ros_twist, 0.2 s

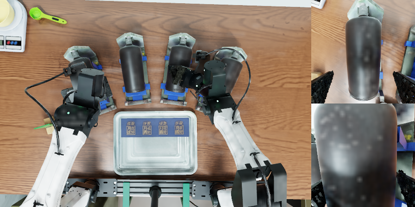R 463 -81 95, 54 54 -64, 4 -78 -62, 89. L 384 241 157, 43 34 -84, 38 -91 -18, 89. Camera 301 6 851, 4 0 -100, 3 -100 0

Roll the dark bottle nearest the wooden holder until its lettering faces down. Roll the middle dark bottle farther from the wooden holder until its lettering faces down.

right_twist: {linear: {x: -0.073, y: -0.043, z: 0.067}, angular: {x: -0.01, y: 0.03, z: 0.06}}
right_gripper: {position: 0.089}
left_twist: {linear: {x: 0.000, y: 0.000, z: 0.000}, angular: {x: 0.00, y: 0.00, z: 0.00}}
left_gripper: {position: 0.089}
